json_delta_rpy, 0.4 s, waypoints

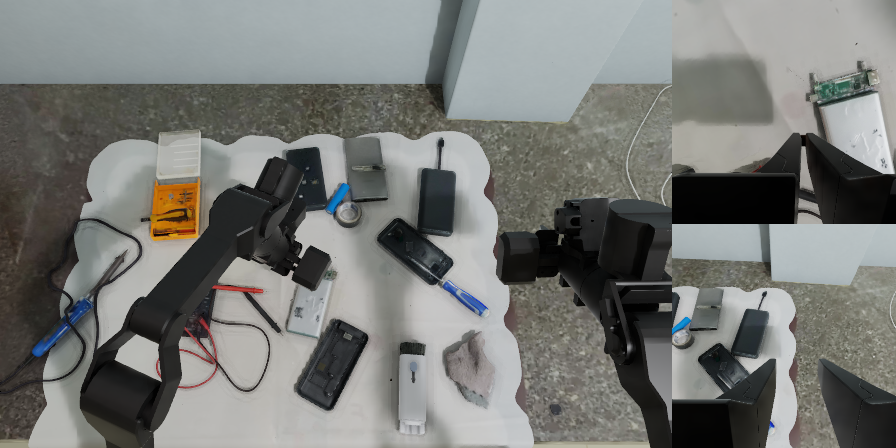R 349 -278 295, 77 0 -64, 2 -100 2, 27. L 402 104 85, 17 -10 -98, -48 -87 0, 2. Camera 44 8 924, 45 0 -89, 0 -100 0

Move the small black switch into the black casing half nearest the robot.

{"right": {"position": {"x": 0.2, "y": -0.1, "z": 0.0}}, "left": {"position": {"x": -126.5, "y": -82.9, "z": -34.9}, "rotation": {"roll": 1.0, "pitch": 1.9, "yaw": -10.3}, "grip": 0.00}}
